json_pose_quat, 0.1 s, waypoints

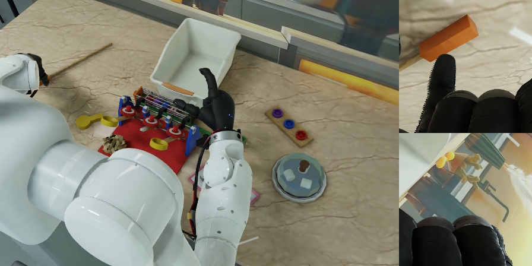R 442 -82 199, 11 99 -4, -99 11 -7, 92, tips -65 -86 196, -55 -201 192, -18 -125 116, -7 -127 104, 11 -118 94. L 401 442 48, 28 -15 -95, 38 92 -3, 37, tips -17 131 209, -12 170 193, -20 130 109, -8 128 98, 9 125 91. Camera -151 -400 964, 52 26 -81, 44 -90 0
{"right": {"position": [0.442, -0.082, 0.199], "rotation": [0.534, -0.500, 0.519, 0.442], "gripper": 0.092, "thumb": [-0.065, -0.086, 0.196], "index": [-0.055, -0.201, 0.192], "middle": [-0.018, -0.125, 0.116], "ring": [-0.007, -0.127, 0.104], "little": [0.011, -0.118, 0.094]}, "left": {"position": [0.401, 0.442, 0.048], "rotation": [0.151, 0.190, 0.969, -0.045], "gripper": 0.037, "thumb": [-0.017, 0.131, 0.209], "index": [-0.012, 0.170, 0.193], "middle": [-0.020, 0.130, 0.109], "ring": [-0.008, 0.128, 0.098], "little": [0.009, 0.125, 0.091]}}

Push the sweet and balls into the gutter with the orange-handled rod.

{"left": {"position": [0.400, 0.453, 0.046], "rotation": [0.144, 0.187, 0.971, -0.033], "gripper": 0.036}}
